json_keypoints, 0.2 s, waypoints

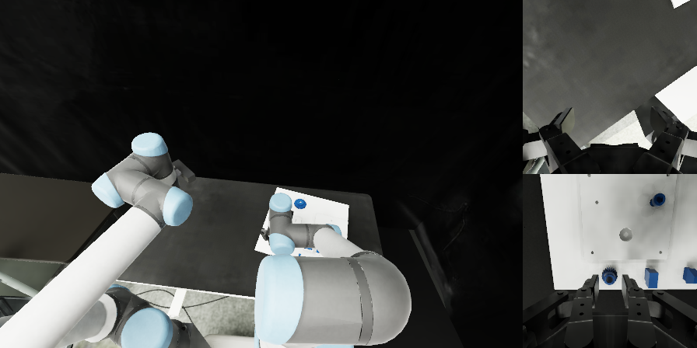R 358 -110 55, -1 0 -100, -27 -96 0, 27. L 336 247 307, 3 0 -100, -68 -74 -2, 85. Camera -127 -43 964, 70 1 -71, 3 -100 3
{"right": {"points": [358.9, -109.3, 175.1, 364.5, -86.8, 55.0, 351.8, -132.4, 55.2]}, "left": {"points": [332.3, 246.1, 426.6, 300.0, 207.9, 305.6, 371.0, 285.1, 307.7]}}

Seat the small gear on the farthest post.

{"right": {"points": [358.4, -109.0, 171.0, 364.7, -86.0, 51.0, 352.1, -131.7, 50.9]}, "left": {"points": [332.3, 246.1, 426.5, 300.0, 207.9, 305.5, 370.9, 285.2, 307.6]}}
